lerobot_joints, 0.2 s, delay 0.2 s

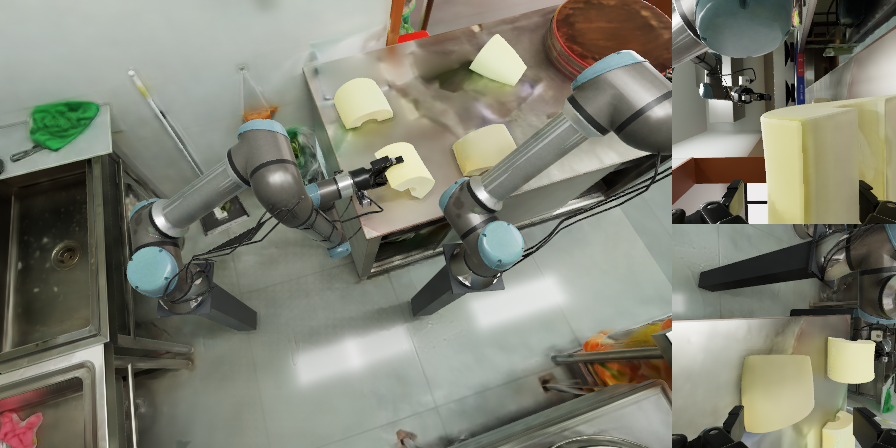R joints 22 -54 60 -47 -77 -84, 367 -848 473, -6 77 -63, -14 62 77, 88. L joints 14 -29 101 -254 -88 -88, 316 -250 359, 27 -96 3, 3 -2 -100, 87. Camera -270 -9 1331, 38 -2 -92, -8 -100 -1
{"right_j1.pos": 21.6, "right_j2.pos": -54.3, "right_j3.pos": 60.2, "right_j4.pos": -46.6, "right_j5.pos": -77.0, "right_j6.pos": -83.6, "right_grip.pos": 100, "left_j1.pos": 13.7, "left_j2.pos": -29.5, "left_j3.pos": 101.4, "left_j4.pos": -253.8, "left_j5.pos": -88.2, "left_j6.pos": -88.2, "left_grip.pos": 99}

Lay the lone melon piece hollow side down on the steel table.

{"right_j1.pos": 21.6, "right_j2.pos": -54.3, "right_j3.pos": 60.2, "right_j4.pos": -46.6, "right_j5.pos": -77.0, "right_j6.pos": -83.6, "right_grip.pos": 100, "left_j1.pos": 13.9, "left_j2.pos": -44.2, "left_j3.pos": 109.0, "left_j4.pos": -224.9, "left_j5.pos": -88.6, "left_j6.pos": -90.0, "left_grip.pos": 100}
